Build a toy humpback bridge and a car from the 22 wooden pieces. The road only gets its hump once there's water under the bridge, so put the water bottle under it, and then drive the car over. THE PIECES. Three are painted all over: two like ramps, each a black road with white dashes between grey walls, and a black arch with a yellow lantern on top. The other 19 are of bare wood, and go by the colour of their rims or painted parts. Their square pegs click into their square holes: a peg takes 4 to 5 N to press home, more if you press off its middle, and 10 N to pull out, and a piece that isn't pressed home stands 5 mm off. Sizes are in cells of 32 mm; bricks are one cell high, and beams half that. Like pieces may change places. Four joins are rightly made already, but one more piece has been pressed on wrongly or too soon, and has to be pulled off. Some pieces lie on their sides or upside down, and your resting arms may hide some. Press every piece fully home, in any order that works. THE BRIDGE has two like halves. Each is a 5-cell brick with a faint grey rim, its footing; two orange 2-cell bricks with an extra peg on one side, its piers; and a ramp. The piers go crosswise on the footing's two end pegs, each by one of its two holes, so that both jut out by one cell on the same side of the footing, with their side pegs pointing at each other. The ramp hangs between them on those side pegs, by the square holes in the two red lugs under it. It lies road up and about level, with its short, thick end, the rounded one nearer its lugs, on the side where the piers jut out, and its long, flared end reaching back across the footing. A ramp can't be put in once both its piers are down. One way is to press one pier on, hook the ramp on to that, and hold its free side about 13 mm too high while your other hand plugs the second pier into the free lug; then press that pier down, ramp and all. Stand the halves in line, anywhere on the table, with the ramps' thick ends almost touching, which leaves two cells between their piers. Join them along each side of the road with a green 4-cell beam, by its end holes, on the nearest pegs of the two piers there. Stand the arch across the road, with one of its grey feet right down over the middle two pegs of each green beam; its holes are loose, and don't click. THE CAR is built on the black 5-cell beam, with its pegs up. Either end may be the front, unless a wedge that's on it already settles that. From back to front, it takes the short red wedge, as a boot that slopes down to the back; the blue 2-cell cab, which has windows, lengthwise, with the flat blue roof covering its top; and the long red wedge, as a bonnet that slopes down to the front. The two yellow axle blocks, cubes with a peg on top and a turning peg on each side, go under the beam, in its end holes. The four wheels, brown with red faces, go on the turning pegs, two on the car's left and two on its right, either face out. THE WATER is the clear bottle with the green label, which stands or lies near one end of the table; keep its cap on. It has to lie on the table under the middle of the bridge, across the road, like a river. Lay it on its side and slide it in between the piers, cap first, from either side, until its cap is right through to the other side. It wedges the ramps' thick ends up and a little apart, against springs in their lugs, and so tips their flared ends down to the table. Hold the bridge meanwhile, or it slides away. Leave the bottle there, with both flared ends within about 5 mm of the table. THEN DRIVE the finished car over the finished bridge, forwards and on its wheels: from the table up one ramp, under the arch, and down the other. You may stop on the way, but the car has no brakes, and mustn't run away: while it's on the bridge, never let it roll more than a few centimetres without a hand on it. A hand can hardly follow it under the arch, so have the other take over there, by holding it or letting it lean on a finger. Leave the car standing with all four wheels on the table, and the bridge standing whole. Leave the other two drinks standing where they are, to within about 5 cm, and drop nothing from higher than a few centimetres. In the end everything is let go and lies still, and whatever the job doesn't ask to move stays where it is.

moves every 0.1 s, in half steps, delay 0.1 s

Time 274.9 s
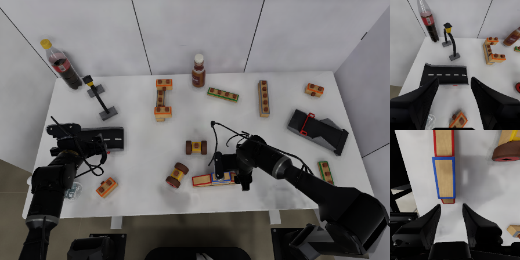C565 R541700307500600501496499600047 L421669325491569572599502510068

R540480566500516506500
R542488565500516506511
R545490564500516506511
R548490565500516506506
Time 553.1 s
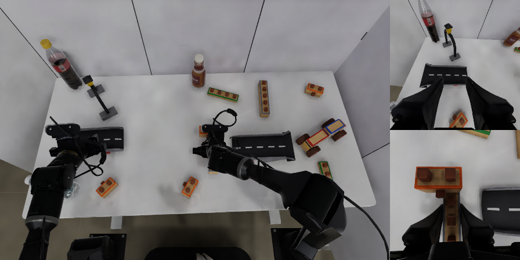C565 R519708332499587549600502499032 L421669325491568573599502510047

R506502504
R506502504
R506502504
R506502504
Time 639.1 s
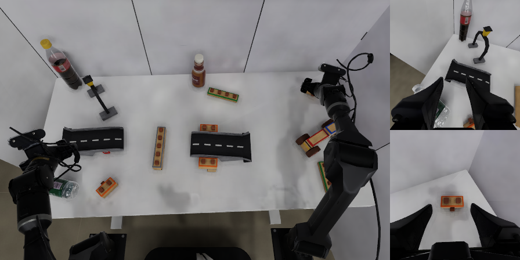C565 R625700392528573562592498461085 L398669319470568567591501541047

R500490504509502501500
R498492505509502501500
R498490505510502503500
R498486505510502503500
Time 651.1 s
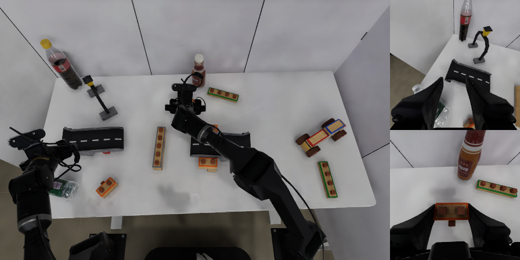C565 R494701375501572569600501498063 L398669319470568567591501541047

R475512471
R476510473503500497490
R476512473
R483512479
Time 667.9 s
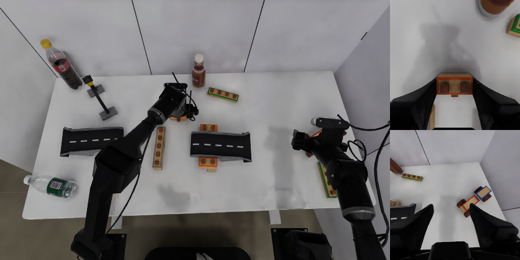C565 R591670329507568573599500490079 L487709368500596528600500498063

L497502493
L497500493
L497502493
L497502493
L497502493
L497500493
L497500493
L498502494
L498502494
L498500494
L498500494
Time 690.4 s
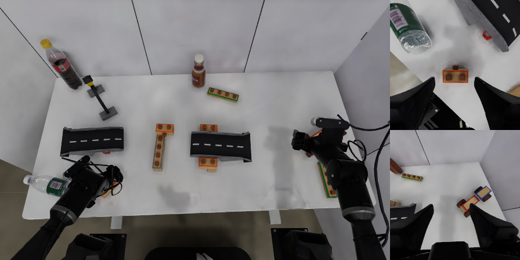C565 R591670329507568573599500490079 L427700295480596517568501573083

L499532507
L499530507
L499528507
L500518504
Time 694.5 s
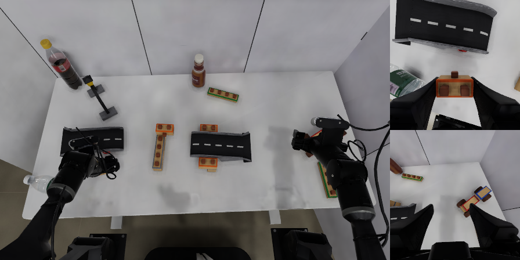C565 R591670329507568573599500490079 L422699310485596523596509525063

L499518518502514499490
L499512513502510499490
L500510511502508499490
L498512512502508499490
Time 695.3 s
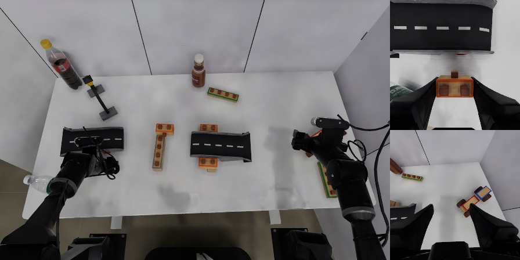C565 R591670329507568573599500490079 L420705313486596525599511511063

L502500506
L504498505
L502498506
L502498504
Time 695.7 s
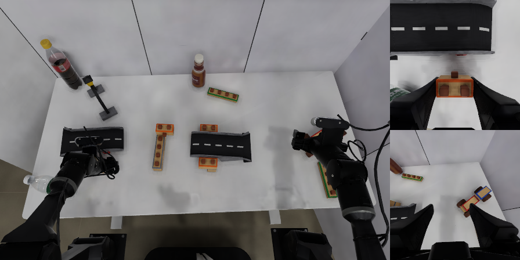C565 R591670329507568573599500490079 L420706314487596525599511510063

L502498504
L504498505
L504496505
L504496505
L502496506
L502496506
L504496505
L504496505
L508504510
L513512516
L515518520503496497490
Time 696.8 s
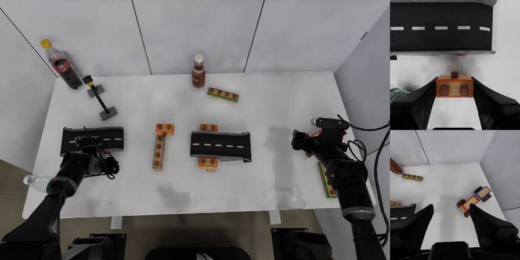C565 R591670329507568573599500490079 L420706314487596525599511510063

L516516519503496497490
L514512518
L508504519
L502500521
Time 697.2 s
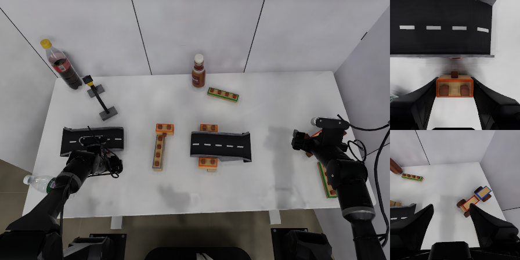C565 R591670329507568573599500490079 L422709316488596525599510511063

L502496521
L499496524
L500498526
L500498522
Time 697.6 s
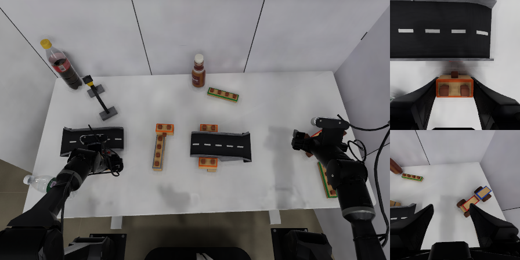C565 R591670329507568573599500490079 L422709317488596525599510511063

L500498517
L501498513
L501498513
L501498513
L501498513
L500498511
L500496511
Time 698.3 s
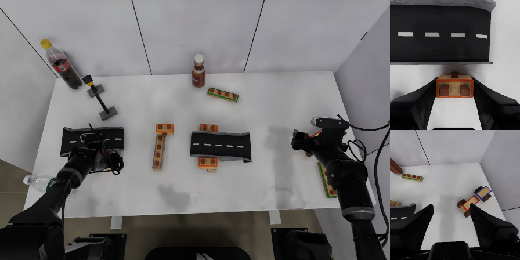C565 R591670329507568573599500490079 L422709318488596525599510511063

L499498509
L501498508
L501498508
L501498508
L501498508
L501498508
L500498506
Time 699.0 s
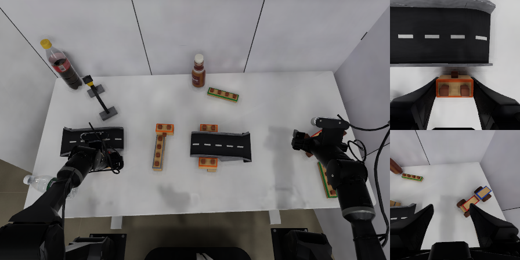C565 R591670329507568573599500490079 L422709319488596525599510511063

L500498504
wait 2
L501498502
L498498501
L499498503
L498498505
L499498507
L499498509
L499498507
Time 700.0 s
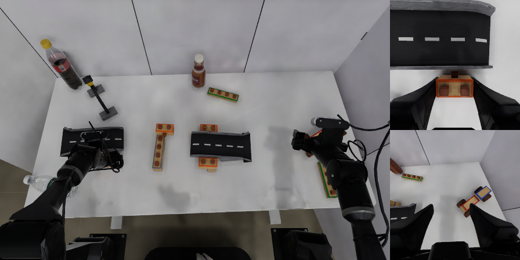C565 R591670329507568573599500490079 L422709320488596526599510511063

L500498504
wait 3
L500498504
L500496504
L500496506
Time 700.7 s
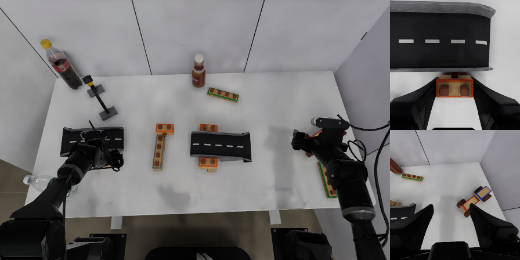C565 R591670329507568573599500490079 L422709321488596526599510511063

L500498506
L500498506
L500498504
L500496504
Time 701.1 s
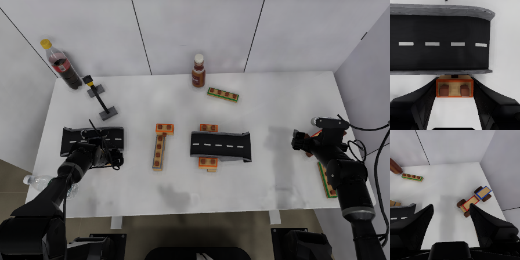C565 R591670329507568573599500490079 L422709322488596526599510511063

L500496504
L500498506
L499498507
L500498506
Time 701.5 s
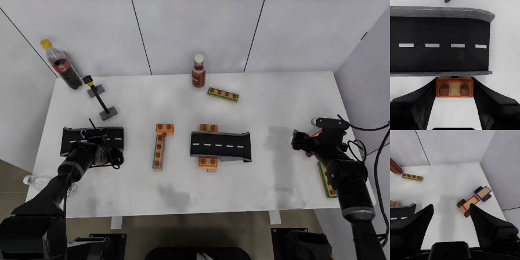C565 R591670329507568573599500490079 L422709323488596526599509511063

L500498504
L500498504
L500498504
L500498504
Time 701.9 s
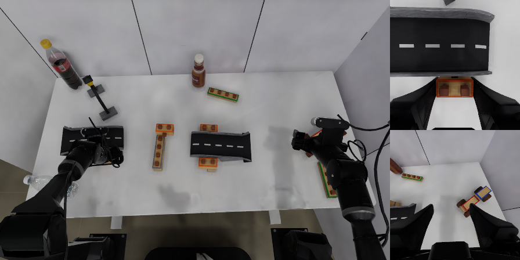C565 R591670329507568573599500490079 L422709324488596526599509512063

L500498504
hold
hold
hold
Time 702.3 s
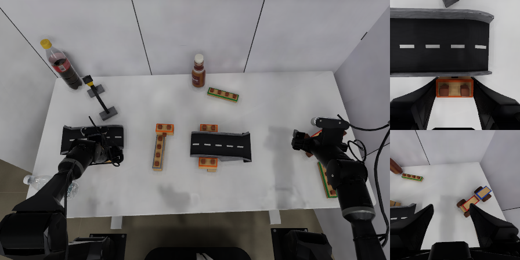C565 R591670329507568573599500490079 L422709325488596526599509512063

hold
L501500493
L504498488
L503500486
L502500480
L503500475
L504498477
L503498481
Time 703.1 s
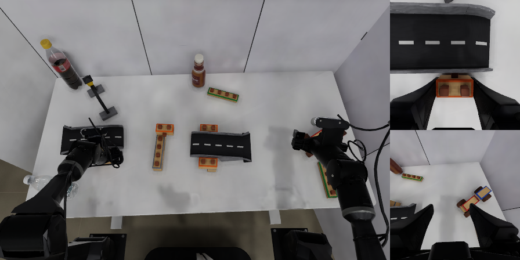C565 R591670329507568573599500490079 L422709323488596526599509512063

L504498488
L503498490
L503498490
L503498490
L503498490
L503498490
L503498490
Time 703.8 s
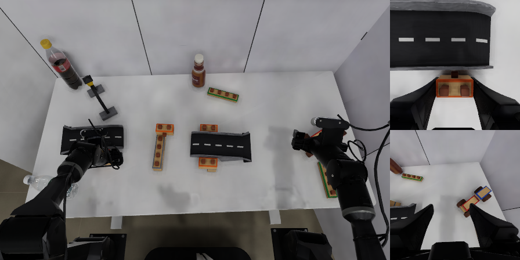C565 R591670329507568573599500490079 L422709322488596525599509512063

L502498495
L503498497
hold
hold
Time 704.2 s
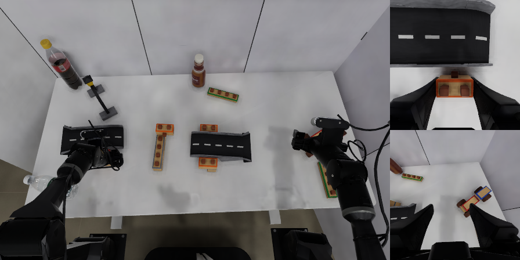C565 R591670329507568573599500490079 L422709321488596526599509512063

hold
hold
L501498491
L502498484
L502498484
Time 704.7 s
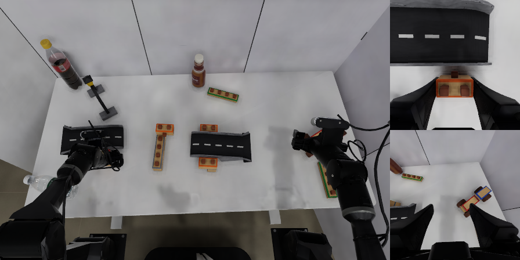C565 R591670329507568573599500490079 L422709320488596526599509512063

L498498496
L496500506
L496500506
L495500513
L494500517
L494500517
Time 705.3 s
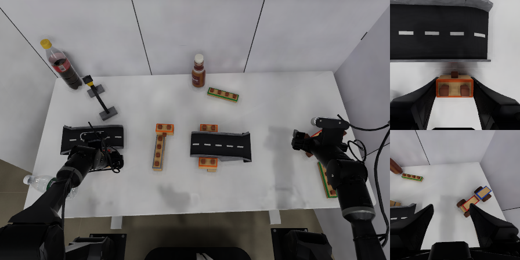C565 R591670329507568573599500490079 L423709320488596526599509512063

L496500512
L497500508
L496500506
L496500506
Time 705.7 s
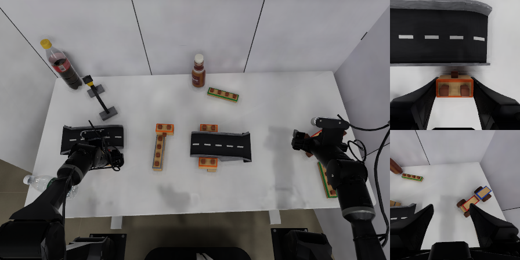C565 R591670329507568573599500490079 L423709321488596526599509512063

L496500506
L496500506
L495500504
L495500504
L497500503
L497500503
L497502503
L497502503
L497500503
L497500503
L497500503
L497500503
L497500503
L496500502
L496500500
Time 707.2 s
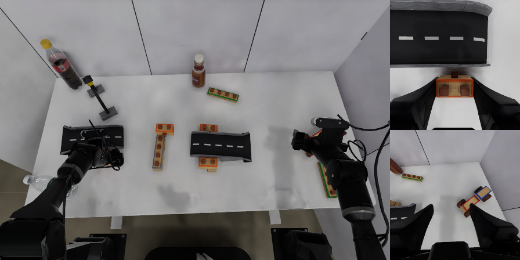C565 R591670329507568573599500490079 L422709321488596526599509512063

L496500502
L496500506
L497500510
L497500510
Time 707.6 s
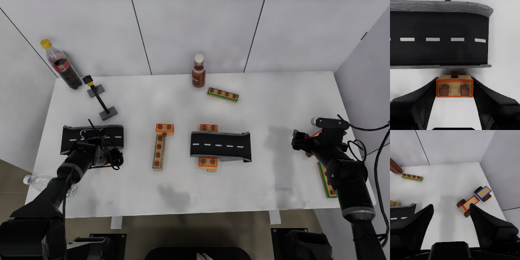C565 R591670329507568573599500490079 L422709322488596526599509512063

L499500507
hold
hold
hold
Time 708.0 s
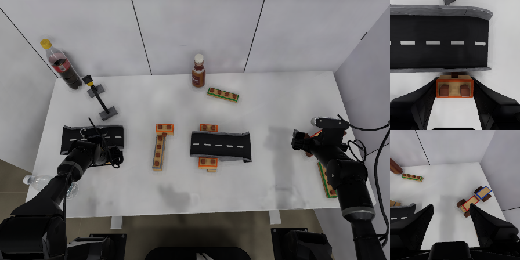C565 R591670329507568573599500490079 L422709323488596526599509511063

hold
L501502502
L502502504
L500500506
L500500506
L500500506
L500500504
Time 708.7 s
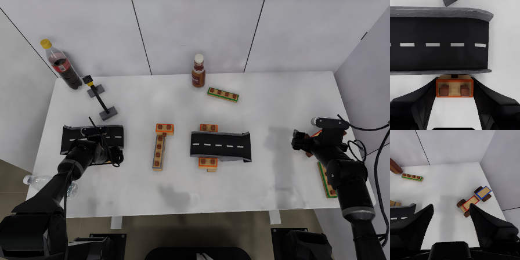C565 R591670329507568573599500490079 L422709324488596526599509511063

L500500506
L499500507
L499500507
L499498507
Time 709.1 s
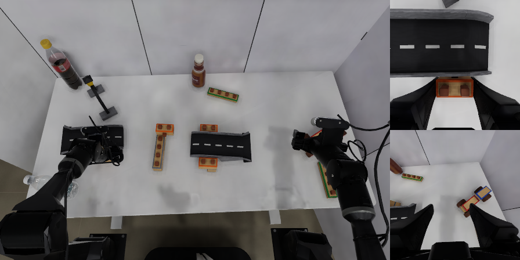C565 R591670329507568573599500490079 L422709325488596526599510511063

L500498506
L500500506
L500500506
L500498506
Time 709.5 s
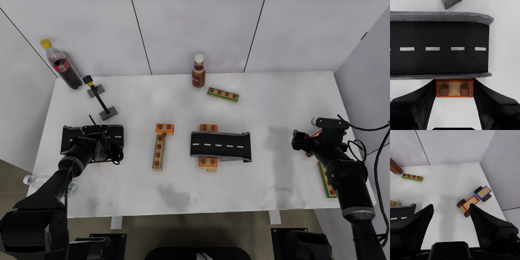C565 R591670329507568573599500490079 L421709326488596525599510511063

L500498504
hold
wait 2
R478502509503494503494
R454506519504486505494
